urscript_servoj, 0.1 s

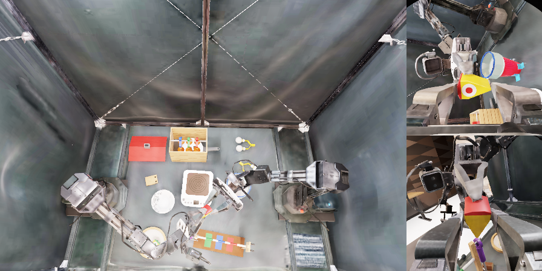R joints -10 -3 43 127 68 -128, -84 -31 295, -62 77 17, 73 64 -24, 30. L joints -36 10 6 77 70 -24, -107 -11 290, 57 -76 -30, -36 10 -93, 51. Camera -226 7 1233, 43 -1 -90, 2 -100 2
servoj([-0.1792, -0.0468, 0.7560, 2.2098, 1.1951, -2.2310]) # right
rq_move(144) # right
servoj([-0.6293, 0.1798, 0.1020, 1.3365, 1.2247, -0.4217]) # left
rq_move(64) # left

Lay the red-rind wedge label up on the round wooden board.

rq_move(198) # right
rq_move(119) # left
